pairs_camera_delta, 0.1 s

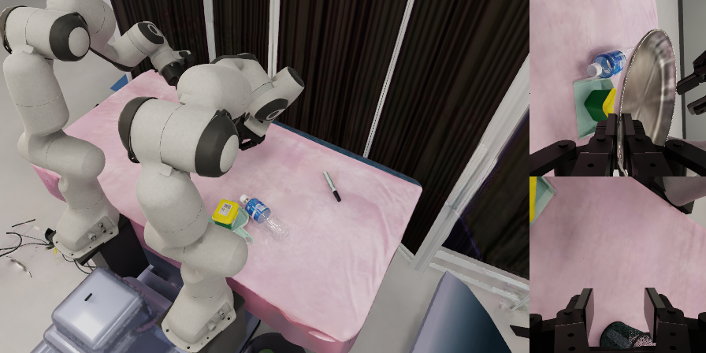R -122 -101 1265, -63 51 59, -76 -54 -35, 36. L -245 -248 1394, 55 83 -6, 30 -26 -92, 4. Camera 1160, 0 -65 -76

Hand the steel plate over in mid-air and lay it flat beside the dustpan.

R: position x=+4 y=-62 z=+0 rotation rx=+6.0 ry=-14.8 rz=+7.5 grip=+1 | L: position x=-70 y=+46 z=-50 rotation rx=-0.4 ry=-10.0 rz=-10.0 grip=-4
